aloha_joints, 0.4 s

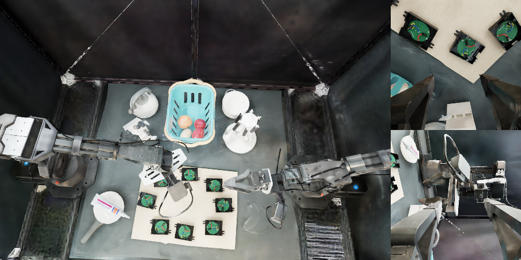R joints 12 -36 61 5 -18 -91, -62 -115 286, -18 98 -11, 3 12 99, 54. L joints -2 8 7 0 75 52, -10 78 153, -2 -1 -100, -59 81 1, 57. Camera -149 -20 959, 34 1 -94, 4 -100 1
[-0.037, 0.141, 0.130, 0.000, 1.313, 0.911, 0.91, 0.201, -0.636, 1.063, 0.081, -0.309, -1.593, 0.86]

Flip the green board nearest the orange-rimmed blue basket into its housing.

[-0.047, 0.138, 0.128, 0.000, 1.323, 0.901, 0.91, 0.201, -0.636, 1.063, 0.081, -0.309, -1.593, 0.85]
